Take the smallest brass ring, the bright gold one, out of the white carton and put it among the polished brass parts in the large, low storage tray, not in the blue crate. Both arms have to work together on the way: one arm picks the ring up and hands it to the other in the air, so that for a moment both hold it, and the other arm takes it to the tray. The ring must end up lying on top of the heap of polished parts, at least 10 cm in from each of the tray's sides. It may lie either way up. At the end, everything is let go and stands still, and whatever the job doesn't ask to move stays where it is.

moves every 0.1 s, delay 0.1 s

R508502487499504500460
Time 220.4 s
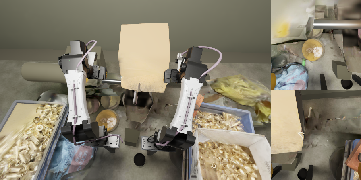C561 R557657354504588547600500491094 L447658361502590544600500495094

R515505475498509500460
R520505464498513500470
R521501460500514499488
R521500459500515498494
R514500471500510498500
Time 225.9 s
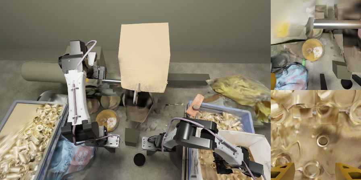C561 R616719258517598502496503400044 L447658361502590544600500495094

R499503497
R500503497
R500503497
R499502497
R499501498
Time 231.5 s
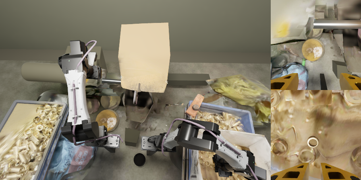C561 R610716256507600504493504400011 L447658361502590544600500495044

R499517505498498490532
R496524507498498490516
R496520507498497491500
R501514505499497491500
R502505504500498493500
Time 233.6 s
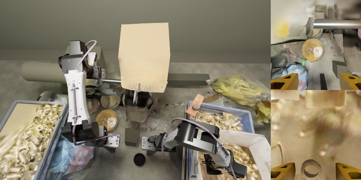C561 R611733256520598499494501400043 L447658361502590544600500495044

hold
hold
hold
hold
R501498500500500504500
R503496501500500507500
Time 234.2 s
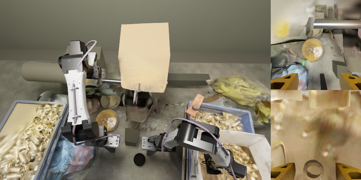C561 R610734257520598501495502400043 L447658361502590544600500495044

R505497500500500507500
R511496495497500504500
R509495493497501501500
R507495493497502501500
R507493493497502500500
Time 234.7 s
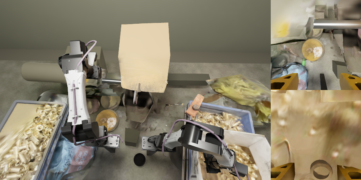C561 R609735259511599504497505400043 L447658361502590544600500495044

R507493493497502499500
R507493493497502499500
R507493494497502499500
R506494494497502499500
R504497497
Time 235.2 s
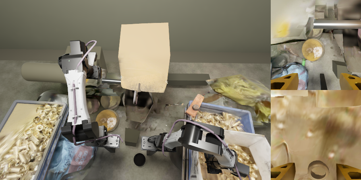C561 R610734258511599503496503400043 L447658361502590544600500495044

R502498499
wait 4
R498502500
R496505501
R494507501
R493507501
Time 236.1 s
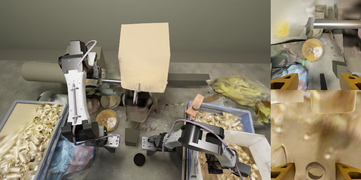C561 R612734257513599501495501400043 L447658361502590544600500495044

R491507502
R490507503
R491507502
R491507502
R491507502
R492505502
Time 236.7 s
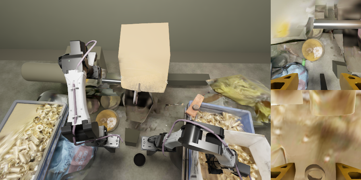C561 R611735258512599501495502400043 L447658361502590544600500495044

R496503501
R499500500
hold
hold
hold
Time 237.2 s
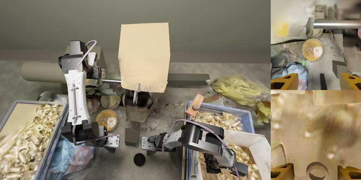C561 R610736258511599501495502400043 L447658361502590544600500495044

R500499500500499500468
R500499500500499500468
R500499500500500500484
R500499500500500500489
R500499500500500500489
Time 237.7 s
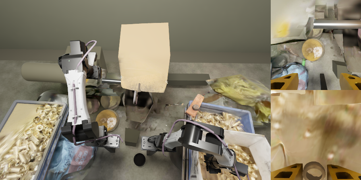C561 R610736258511599501496502400023 L447658361502590544600500495044

R500499500500500500489
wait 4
R499485499
R498471499500501500490
R503457496499502497490
R501453496499502497490
R505452494499503495490
R510462492498503494490
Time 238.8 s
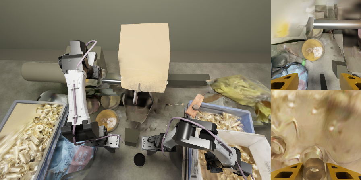C561 R605724259507600503496503400023 L447658361502590544600500495044

R511460493498503492490
R508458496499504493490
R507450496500505492490
R511459495499504492490
R510459496500505491490
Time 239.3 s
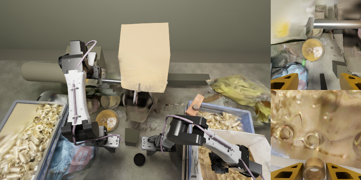C561 R605708258511599501493502400023 L447658361502590544600500495044

R506458500501505492490
R506450501502506490490
R509458499501506489490
R508459503502506488490
R504459509503505488490
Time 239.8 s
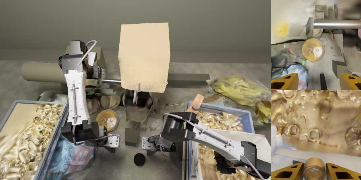C561 R604694259517599502489503401023 L447658361502590544600500495044

R504452513503505486490
R506460510502505487490
R505466518504503486490
R502470527506500487490
R499468536507498485490
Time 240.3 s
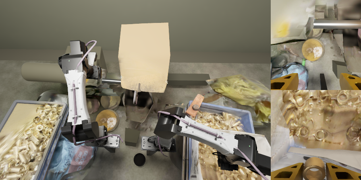C561 R603682263529596502486507401023 L447658361502590544600500495044

R501474530506498487490
R500479533507497488490
R499484538509495489490
R497484545510493488490
R498489533509495491490
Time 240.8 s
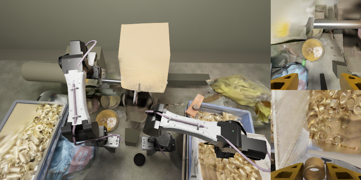C561 R601672275544589510494513401023 L447658361502590544600500495044

R498491534510494492490 L502500499500499498500
R498494539510491492490 L505499499500498495500
R497493543511489492490 L506499498499498494500
R496491545512488492490 L511499497499497490500
R496492546513487492490 L514498497499496486500
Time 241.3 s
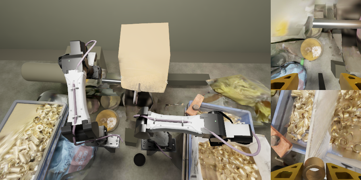C561 R598668290553582523509521403023 L448658361503590544600498497044

R496495540512488494490 L514497497499496486500
R494495541512487495490 L515496496499495485500
R493495545513485495490 L515496497499495483500
R493496539512487497490 L513496497499495485500
R489496538513487498490 L514495496499495484500
